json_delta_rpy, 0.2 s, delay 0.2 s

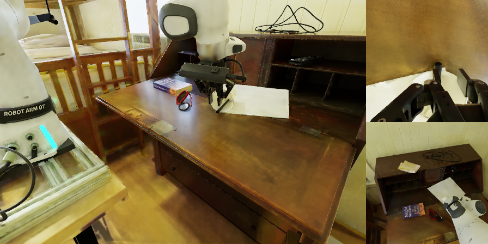R 465 -300 52, 27 7 -96, -19 98 2, 30. Camera -37 -623 299, 63 61 -49, 68 -73 -3

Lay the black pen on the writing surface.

{"arm": {"position": {"x": 2.0, "y": 0.0, "z": -5.4}, "grip": 0.34}}
